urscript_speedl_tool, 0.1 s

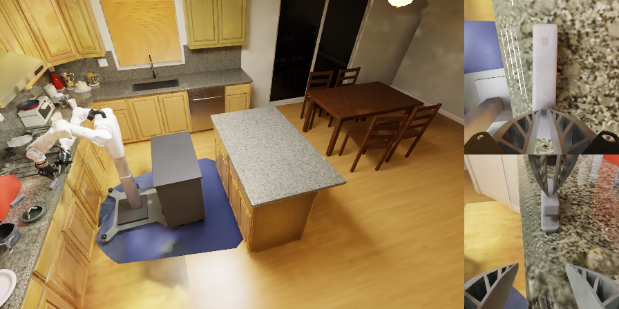R -1514 1421 1476, 12 51 -85, -99 1 -13, 48. L -1513 1392 1360, 0 100 -3, -99 -1 -17, 7. Camera 1444, 0 64 77, 100 0 0

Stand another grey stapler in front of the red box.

speedl(in_tool([-0.039, -0.013, -0.110, -0.04, -0.02, 0.09]), a=5) # right
rq_move(109) # right
speedl(in_tool([-0.003, 0.001, -0.026, 0.01, 0.31, -0.02]), a=5) # left
rq_move(193) # left
